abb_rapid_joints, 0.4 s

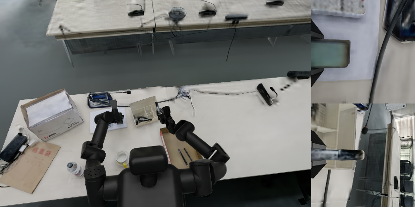R joints -26 -38 43 -104 -53 25 -24, 564 -99 161, 85 34 -39, 37 -93 -2, 18. L joints -46 21 -31 -59 75 58 46, 599 228 41, 41 6 -91, 16 -99 1, 45. Camera -149 -23 1366, 54 -4 -84, -9 -100 -1
T_ROB_R: MoveAbsJ [-26.3,-37.6,43.3,-104.4,-52.8,24.6,-23.9], vmax, fine, tool0;
T_ROB_R: g_MoveTo 18.1;
T_ROB_L: MoveAbsJ [-46.3,21.0,-30.6,-59.5,74.7,58.2,45.9], vmax, fine, tool0;
T_ROB_L: g_MoveTo 45.1;

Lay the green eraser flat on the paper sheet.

T_ROB_R: MoveAbsJ [-35.3,-22.2,45.8,-74.5,-39.1,2.7,-8.9], vmax, fine, tool0;
T_ROB_R: g_MoveTo 0.0;
T_ROB_L: MoveAbsJ [-47.2,20.2,-32.9,-55.0,71.8,55.2,41.7], vmax, fine, tool0;
T_ROB_L: g_MoveTo 4.7;
